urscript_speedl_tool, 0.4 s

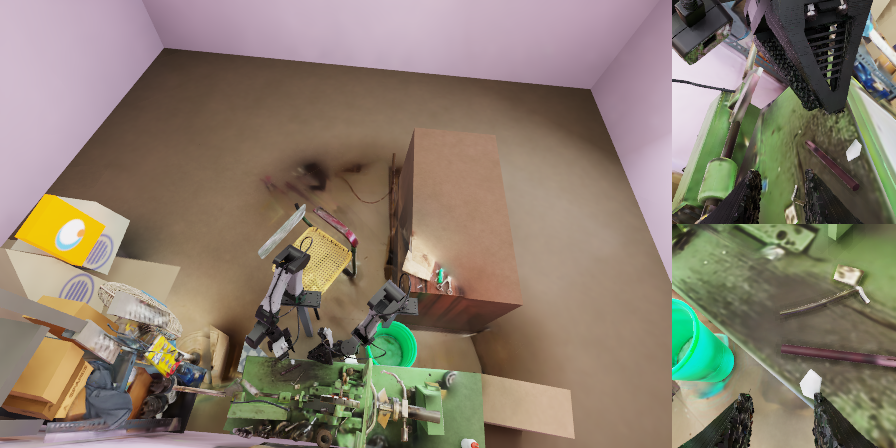R -193 1399 227, 49 71 -51, -81 15 -57, 31. L -102 1364 212, -97 20 -14, 7 79 61, 23. Camera 1470, 0 85 52, 100 0 0

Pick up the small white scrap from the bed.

speedl(in_tool([-0.033, -0.013, 0.039, -0.45, -0.01, 0.17]), a=5) # right
rq_move(167) # right
speedl(in_tool([0.001, -0.001, -0.002, 0.00, -0.02, -0.01]), a=5) # left
rq_move(191) # left
